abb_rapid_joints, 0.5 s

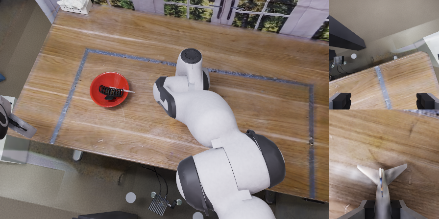R joints 33 49 -11 -93 14 142 43, 631 15 32, 1 1 -100, 29 -96 -1, 16. L joints 26 -10 15 -148 4 139 -76, 325 537 220, 0 -1 -100, 34 94 -1, 74. Camera 166 11 1022, 35 7 -94, 19 -98 0
T_ROB_R: MoveAbsJ [32.7,49.1,-10.9,-93.0,13.8,141.7,42.9], vmax, fine, tool0;
T_ROB_R: g_MoveTo 15.6;
T_ROB_L: MoveAbsJ [26.3,-9.5,15.5,-148.0,3.6,138.6,-76.4], vmax, fine, tool0;
T_ROB_L: g_MoveTo 74.2;

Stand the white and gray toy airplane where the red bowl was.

T_ROB_R: MoveAbsJ [33.7,41.7,-12.2,-96.0,11.7,136.5,44.1], vmax, fine, tool0;
T_ROB_R: g_MoveTo 10.3;
